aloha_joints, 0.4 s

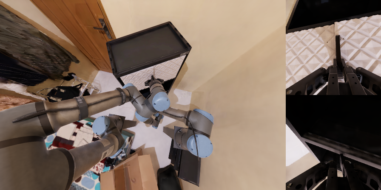R joints -15 -211 -80 62 75 18, 320 93 302, 42 54 -73, 77 -63 -2, 11. L joints -132 -89 -133 -15 130 133, 383 12 1059, 73 21 -65, -28 96 0, 13. Camera 71 -20 1598, 31 15 -94, 18 -98 -10
[-2.303, -1.561, -2.323, -0.268, 2.269, 2.327, 0.14, -0.270, -3.690, -1.393, 1.086, 1.304, 0.306, 0.12]

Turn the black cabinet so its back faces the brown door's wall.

[-2.282, -1.544, -2.337, -0.254, 2.235, 2.361, 0.00, -0.263, -3.681, -1.390, 1.067, 1.287, 0.327, 0.12]
